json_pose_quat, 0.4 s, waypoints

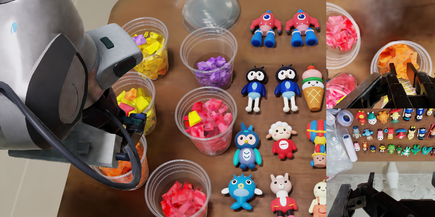R 346 -365 401, 48 -2 -88, 0 100 -2, 88. L 338 249 93, -1 -1 -100, 6 100 -1, 24. Camera 9 -16 754, 50 25 -83, 14 -97 -21
{"right": {"position": [0.346, -0.365, 0.401], "rotation": [0.248, -0.003, 0.969, -0.009], "gripper": 0.088}, "left": {"position": [0.338, 0.249, 0.093], "rotation": [0.006, -0.028, -1.000, 0.004], "gripper": 0.024}}

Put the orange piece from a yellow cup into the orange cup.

{"left": {"position": [0.351, 0.249, 0.135], "rotation": [-0.001, -0.006, -1.000, 0.002]}}
